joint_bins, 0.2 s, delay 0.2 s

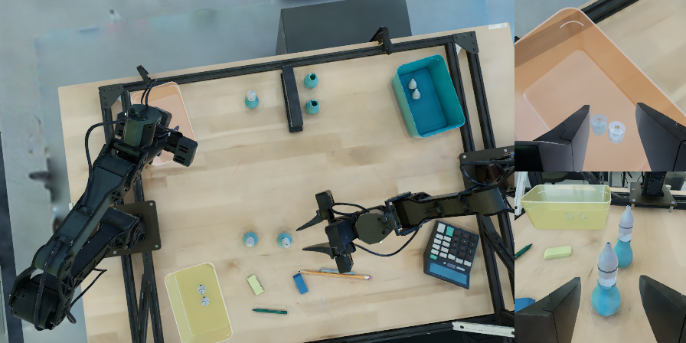R joints 11 113 47 45 1 0, -82 35 90, -13 92 -38, 99 14 1, 43. L joints 60 62 31 -25 1 2, 227 318 92, 46 -29 -84, -54 -84 -1, 33. Camera 34 131 1009, 6 -1 -100, -15 -99 0

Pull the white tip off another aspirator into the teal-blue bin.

128 132 134 126 128 128 137 123 118 119 145 128 127 121
